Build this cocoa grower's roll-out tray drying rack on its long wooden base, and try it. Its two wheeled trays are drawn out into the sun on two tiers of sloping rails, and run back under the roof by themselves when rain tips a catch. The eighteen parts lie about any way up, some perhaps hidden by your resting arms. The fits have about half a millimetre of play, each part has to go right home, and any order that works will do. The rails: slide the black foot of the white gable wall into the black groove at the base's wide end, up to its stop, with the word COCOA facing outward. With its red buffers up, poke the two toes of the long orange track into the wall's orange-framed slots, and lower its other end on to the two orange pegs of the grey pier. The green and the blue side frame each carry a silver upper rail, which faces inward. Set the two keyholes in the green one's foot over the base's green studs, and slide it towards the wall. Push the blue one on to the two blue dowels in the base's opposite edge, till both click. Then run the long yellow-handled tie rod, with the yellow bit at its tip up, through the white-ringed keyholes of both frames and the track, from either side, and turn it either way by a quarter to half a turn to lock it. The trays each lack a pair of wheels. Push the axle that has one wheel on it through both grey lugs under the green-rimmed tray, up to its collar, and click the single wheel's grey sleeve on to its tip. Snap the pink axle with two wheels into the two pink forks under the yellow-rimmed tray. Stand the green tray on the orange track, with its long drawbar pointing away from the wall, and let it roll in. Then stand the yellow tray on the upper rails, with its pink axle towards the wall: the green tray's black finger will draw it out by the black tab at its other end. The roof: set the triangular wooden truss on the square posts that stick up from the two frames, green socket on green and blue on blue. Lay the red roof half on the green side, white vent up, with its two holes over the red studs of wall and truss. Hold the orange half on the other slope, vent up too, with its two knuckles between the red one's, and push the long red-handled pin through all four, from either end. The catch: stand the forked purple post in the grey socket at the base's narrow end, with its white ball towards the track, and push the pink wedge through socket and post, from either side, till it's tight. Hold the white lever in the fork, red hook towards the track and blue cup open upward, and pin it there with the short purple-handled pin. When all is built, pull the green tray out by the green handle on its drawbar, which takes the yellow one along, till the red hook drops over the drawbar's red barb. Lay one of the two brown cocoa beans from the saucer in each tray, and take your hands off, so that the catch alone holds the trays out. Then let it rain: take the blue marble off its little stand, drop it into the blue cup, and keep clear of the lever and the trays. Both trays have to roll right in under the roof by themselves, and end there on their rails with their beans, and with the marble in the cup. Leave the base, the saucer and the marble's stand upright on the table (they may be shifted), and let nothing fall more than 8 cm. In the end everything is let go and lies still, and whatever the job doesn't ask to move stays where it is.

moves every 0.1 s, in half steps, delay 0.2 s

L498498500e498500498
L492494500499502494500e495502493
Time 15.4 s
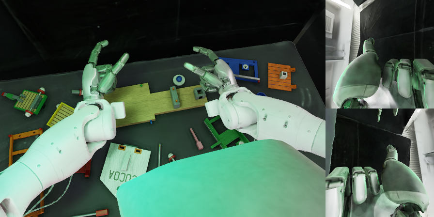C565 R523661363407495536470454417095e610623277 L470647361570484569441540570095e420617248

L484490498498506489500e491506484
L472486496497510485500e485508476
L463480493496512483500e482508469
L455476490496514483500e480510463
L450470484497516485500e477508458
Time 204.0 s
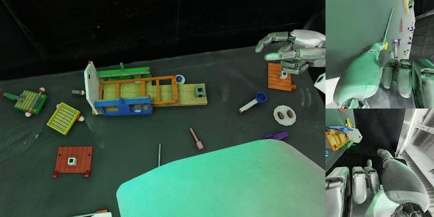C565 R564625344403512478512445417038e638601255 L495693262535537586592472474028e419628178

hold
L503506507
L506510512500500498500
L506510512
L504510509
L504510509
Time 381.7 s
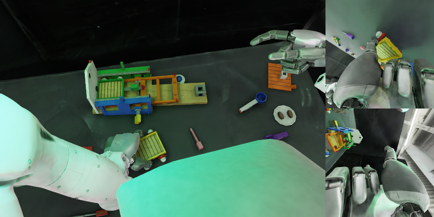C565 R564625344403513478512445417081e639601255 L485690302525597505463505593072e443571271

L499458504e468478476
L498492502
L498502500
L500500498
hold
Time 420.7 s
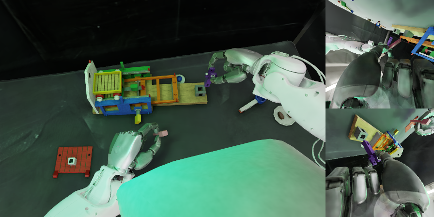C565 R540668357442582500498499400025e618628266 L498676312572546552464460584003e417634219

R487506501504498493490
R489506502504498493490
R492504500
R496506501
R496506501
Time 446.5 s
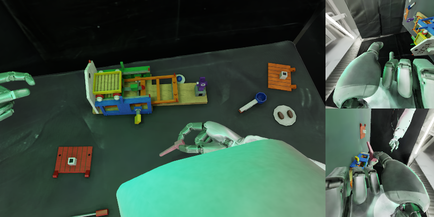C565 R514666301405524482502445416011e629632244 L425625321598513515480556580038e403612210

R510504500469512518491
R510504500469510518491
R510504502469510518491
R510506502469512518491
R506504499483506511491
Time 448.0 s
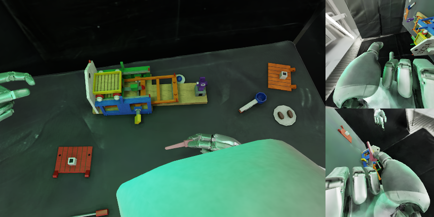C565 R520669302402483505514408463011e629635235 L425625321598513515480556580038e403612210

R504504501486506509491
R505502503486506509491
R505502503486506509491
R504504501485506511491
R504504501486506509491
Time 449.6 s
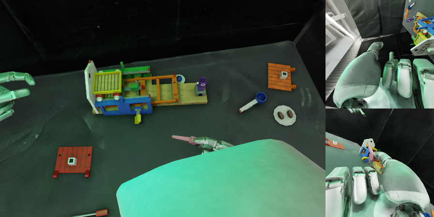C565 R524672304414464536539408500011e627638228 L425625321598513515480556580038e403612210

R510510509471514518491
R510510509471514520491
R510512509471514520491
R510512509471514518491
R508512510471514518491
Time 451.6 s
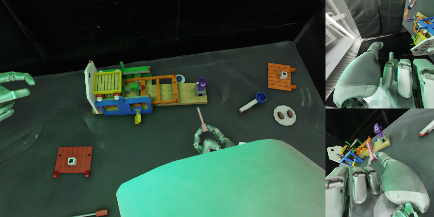C565 R534685317474498596595481526011e607652212 L425625321598513515480556580038e403612210

R504514517483510511491
R504514517486510509491
R504516519481512510491
R504516519481512510491
R502508511490508508491
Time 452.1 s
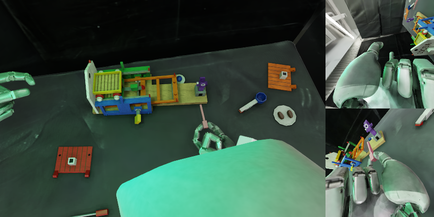C565 R535689321483512598598494518011e601655211 L425625321598513515480556580038e403612210

R502508511493504505491
R501512515493504503491
R500512516493506503491
R501510515493506503491
R501510515495504503491e499502514
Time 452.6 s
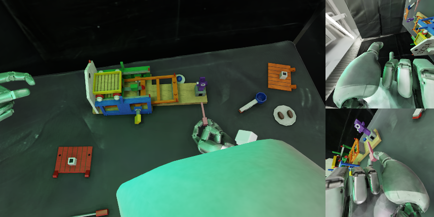C565 R536692325488520597599501512011e596657213 L425625321598513515480556580038e403612210

R501510513495504503491e501502515
R502508511496504501491
R500506508496504501491
R501504506
R501504506
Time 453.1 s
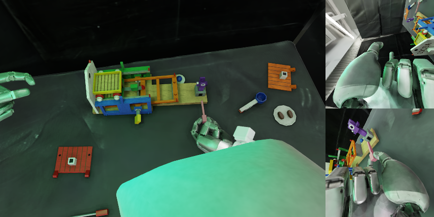C565 R536694328492525597600503508011e594658216 L425625321598513515480556580038e403612210

R501504506
R500504508
R499504506
R499504506
R499504506
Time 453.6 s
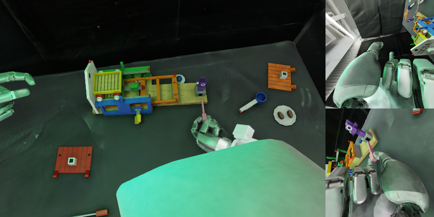C565 R536695330492525596600504507011e593658217 L425625321598513515480556580038e403612210

R499504506
R499504506
R501504506
R501504506
R499504506
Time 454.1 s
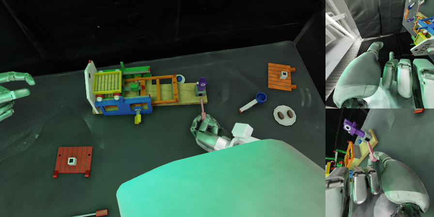C565 R536696331492525596600504507011e592658219 L425625321598513515480556580038e403612210

R499504506
R499504506
hold
hold
hold
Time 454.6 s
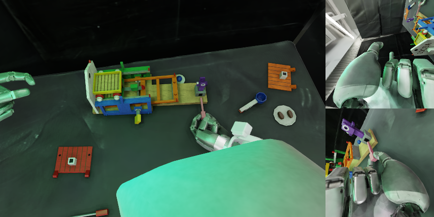C565 R536697333492525596600504507011e592659220 L425625321598513515480556580038e403612210

hold
R500498502502502500491
R499498504504502499491
hold
hold
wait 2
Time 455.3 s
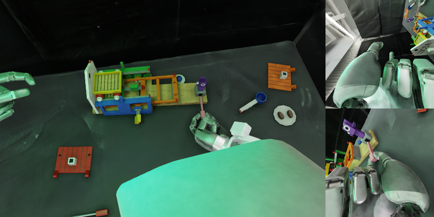C565 R535697333493524597600503506011e592659220 L425625321598513515480556580038e403612210

hold
R502498500502498502491
hold
hold
hold
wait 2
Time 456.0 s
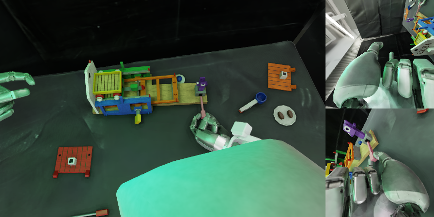C565 R536697333492523597600504507011e592659221 L425625321598513515480556580038e403612210

R500500502
hold
R501500504
R501500506
R501500506
R499500506
R499500506
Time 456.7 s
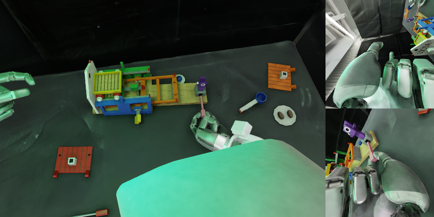C565 R536697334492523597600504507011e592659221 L425625321598513515480556580038e403612210

R499500506
R501500506
R500500508
R500500508
hold
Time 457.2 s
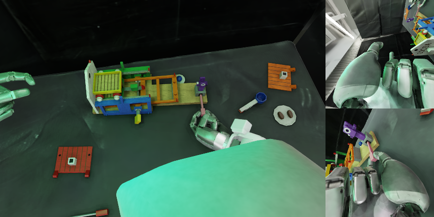C565 R536697336492523597600504507011e592659223 L425626321598513515480556580038e403612210

hold
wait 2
R499500504
R499500506
R501500506
R501500506
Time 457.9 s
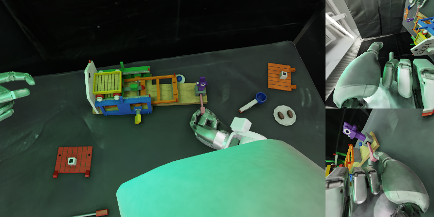C565 R536697337492523597600504507011e591659224 L425626321598513515480556580038e403612210

R499500506
R499500506
R500500508
R501500506
hold
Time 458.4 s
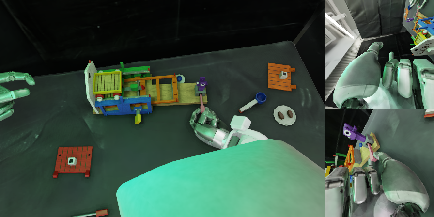C565 R536697338492523597600504507011e591659225 L425626321598513515480556580038e403612210

hold
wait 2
R498500508
R499500514
R500498510
R500500510
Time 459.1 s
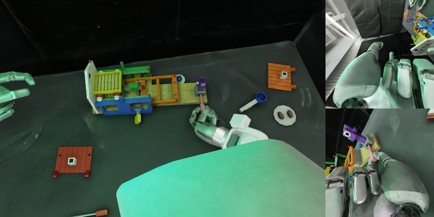C565 R535697340492523597600504507011e590659226 L425626321598513515480556580038e403612210

R499500512
R499498512
R500500510
R500500510
R500500510
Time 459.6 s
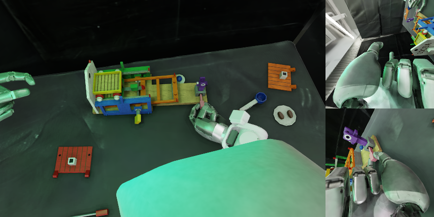C565 R535697343492523597600504507011e590659229 L425626321598513515480556580038e403612210

R498500508
R498500508
R500500508e510496510
R501500506e512496511
R501500506
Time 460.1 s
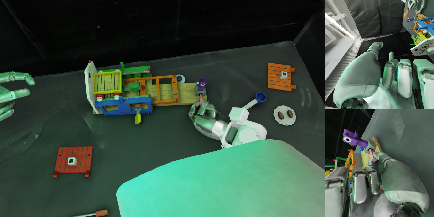C565 R535697345492523597600504507011e589659231 L425626321598513515480556580038e403612210

R499500506
R499500504
R499500504
R499500506
R501500506
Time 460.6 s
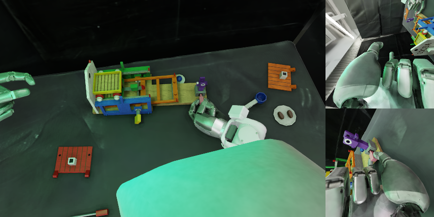C565 R535697347492523597600504507011e590659233 L425626321598513515480556580038e403612210

R501500506
R498500508
R499502506
hold
hold
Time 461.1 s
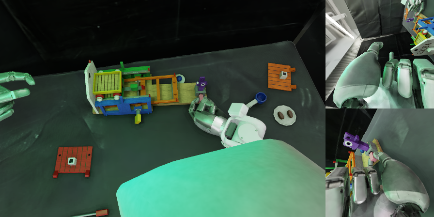C565 R535696349492523597600505507011e590659235 L425626321598513515480556580038e403612210

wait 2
R502498498500500500514
R502494498500500500514
R502494492500500500511
R499498485
R499502485
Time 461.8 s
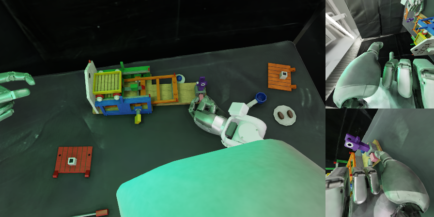C565 R535696349492523597600505507020e590659234 L425626321598513515480556580038e403612210

R501502488
R503500488
R500504492500500500477
R499506496500500500477
R498506498500500500494
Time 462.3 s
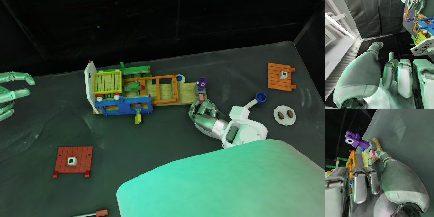C565 R535696345492523597600505507015e591659232 L425626321598513515480556580038e403612210

R497508497500500500494
R497510497500500500494
R497512495
R497512495
R497510493
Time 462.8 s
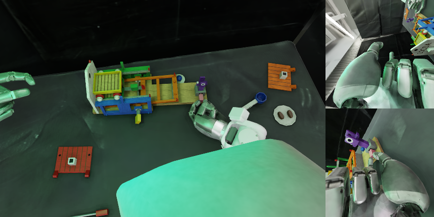C565 R535696346492521597600506506008e591659232 L425626321598513515480556580038e403612210

R498510498
R498510500
R498510502
R500500500500500500500
R500500500500500500500
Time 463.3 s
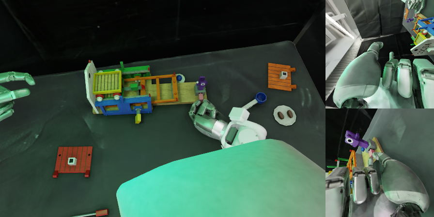C565 R535697346493522597600506506003e591659232 L425626321598513515480556580039e403612210

R500506500
hold
hold
hold
hold
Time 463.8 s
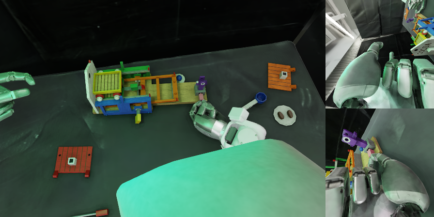C565 R535697346493522597600505506000e590659232 L425626321598513515480556580039e403612210

hold
L500500500500500500489
L500500500500500500489
L500500500500500500495
hold
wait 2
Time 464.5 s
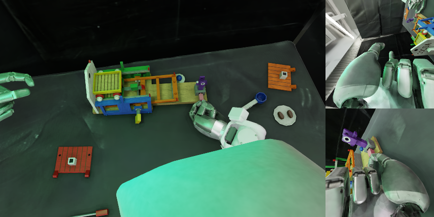C565 R535697346493522597600505506000e590659232 L425626321598513515480556580029e403612210

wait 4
L502500500500500498500e500500498
L508496502501500494500e500502498
L516490504503500488500e502504498
L523486505504500481500e502506500
L529480507504500474500e502506500
L531476507503500470500e503508503
L533474510504498464500e505510503
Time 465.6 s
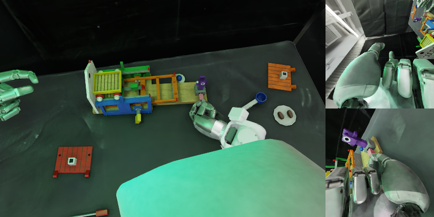C565 R535697346493522597600505506000e590659232 L428623322599501515486556582029e403613210

L535472510503498460500e505512503
L532472512500498455500e505514505
L526472512499496452500e507514506
L521474515495494450500e507514506
L516480518492492445500e507516506
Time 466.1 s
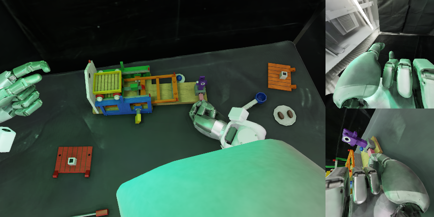C565 R535697346493522597600505506000e590659232 L437615325592465517506556583029e404616211

L512488519490492444500e509516506
L505498522486490443500e509516506
L501510523483490441500e509516506
L500524525479490442500e511518507
L502538527472488442500e511518507
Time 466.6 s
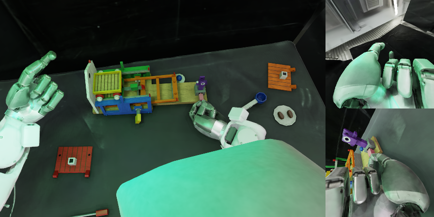C565 R535697346493522597600505506000e590659232 L440612330561426529528555579029e406620213

L504554526468488443500e511516507
L507568522464490444500e511516507
L514580518461490448500e511516507
L524594512458492451500e511516507
L532602505455494453500e513516507
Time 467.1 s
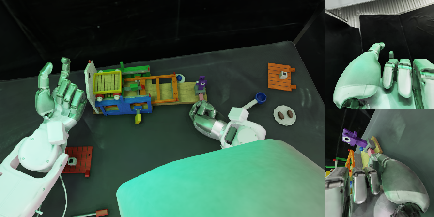C565 R535697346493522597600505506000e590659232 L441628337509421560552555565029e410625215

L542606497453494454500e511516507
L552610487452498458500e511516507
L558610479453500463500e511514505
L564606470452502466500e511514505
L570600463454504469500e511512505
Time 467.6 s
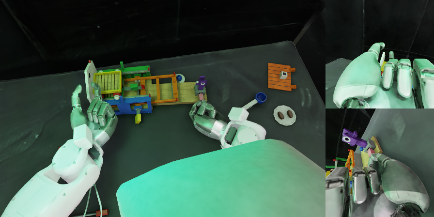C565 R535697346493522597600505506000e590659232 L451653336481452586571554546029e412628217

L571592457455504471500e511512507
L572582453458506476500e509510506
L569572450462506479500e509510504
L563562449466506480500e507508504
L558552452469508483500e506508501
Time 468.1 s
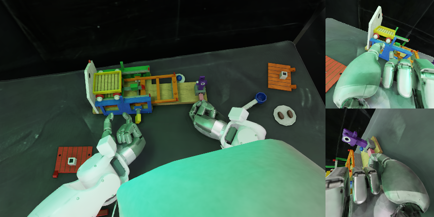C565 R535697346493522597600505506000e590659232 L470678325477496597586547522029e415631218

L549540458474506488500e506506501
L541532464480504489500e505504503
L529522474485504493500e504502501
L516510483493504496500e502502500
L506504493e500500500
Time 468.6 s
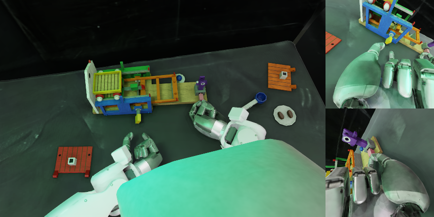C565 R535697346493522597600505506000e590659232 L483689314483522596592539507029e416633219

L503502497
L500502498
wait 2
L496510526e509506514
L489522573e526514541
L491518584e530516548
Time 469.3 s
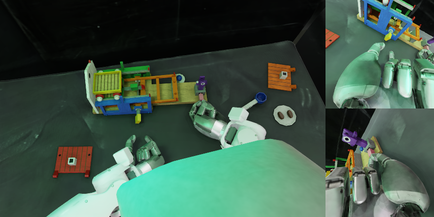C565 R535697346493522597600505506000e590659232 L484691313485524596592538505029e417633219

L498504545e517508526
L502500509
hold
hold
hold
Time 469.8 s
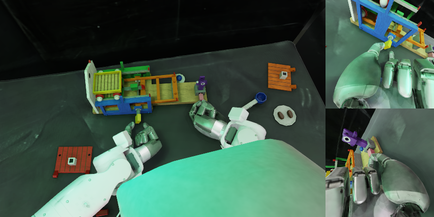C565 R535697346493522597600505506000e590659232 L482693325485524596592538505029e421635225

R500492490500500500514
R502486482500500500506
R503486478
R503484478
R502488482
R502484492503498497513
R502476498505496495513
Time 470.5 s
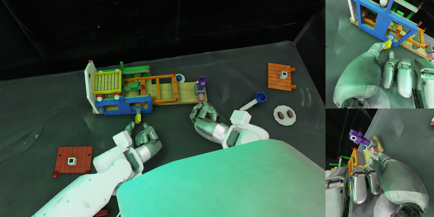C565 R535693341493522597600505506003e592659228 L482693325485524596592538505029e421636225

R502474498506494493507
R502474498506494493500
R502472500506496493500
R502474500506496493500
R502484498503496497500
